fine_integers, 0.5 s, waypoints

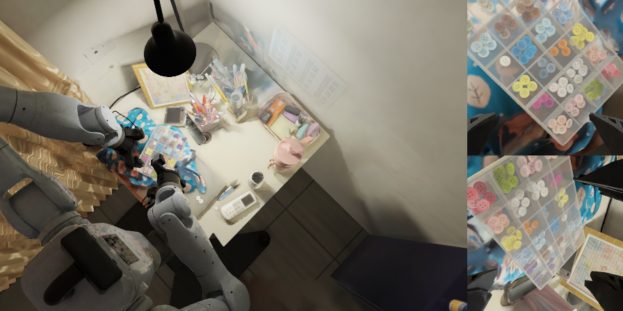R 268 155 127, 31 61 -73, 5 75 66, 79. L 212 260 107, 6 -23 -97, -37 -91 19, 79. Camera 304 -122 1172, 13 14 -98, 72 -69 0
26758,15460,12685,2237,26718,9896,7880,21164,25974,10718,28671,-5470,1469,7880

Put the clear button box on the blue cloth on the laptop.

26830,15180,12475,2306,26717,9650,7880,21129,26289,10496,28804,-5476,1380,7880
